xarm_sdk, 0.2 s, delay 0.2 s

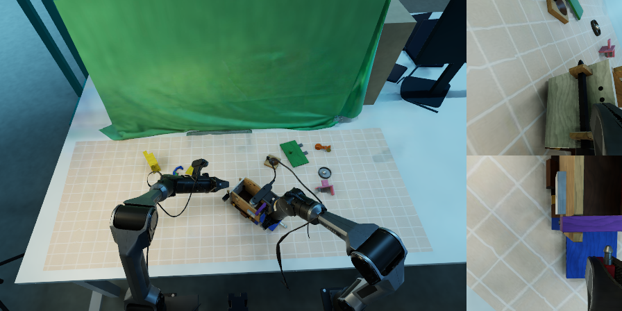R 271 -85 78, 20 18 -96, 72 -69 2, 6. L 393 70 91, 25 -83 -49, -39 -55 74, 0. Camera -112 33 1027, 56 0 -83, -2 -100 -2
right.set_servo_cartesian([271.2, -85.4, 78.0, 179.0, -15.7, 46.7])
right.set_gripper_position(54)
left.set_servo_cartesian([392.8, 69.9, 91.2, 123.7, -27.8, -0.5])
left.set_gripper_position(0)

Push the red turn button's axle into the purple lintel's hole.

right.set_servo_cartesian([276.6, -81.0, 78.6, 179.0, -15.6, 46.5])
right.set_gripper_position(0)
left.set_servo_cartesian([392.3, 55.2, 84.9, 123.7, -28.0, -0.5])
